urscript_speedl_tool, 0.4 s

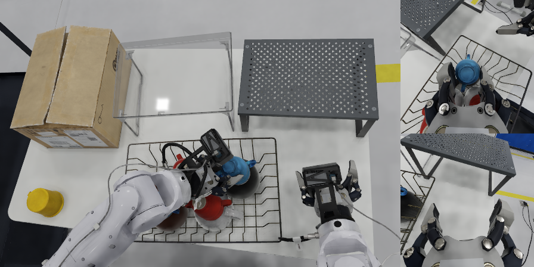R 141 769 210, -2 37 93, 99 -15 8, 107. L -62 750 217, 70 59 42, 51 1 -86, 52. Camera 887, -17 91 37, 98 18 0

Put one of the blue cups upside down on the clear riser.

speedl(in_tool([0.000, 0.000, 0.000, 0.00, 0.00, 0.00]), a=5) # right
rq_move(0) # right
speedl(in_tool([0.021, -0.003, -0.014, 0.00, 0.01, 0.00]), a=5) # left
rq_move(184) # left
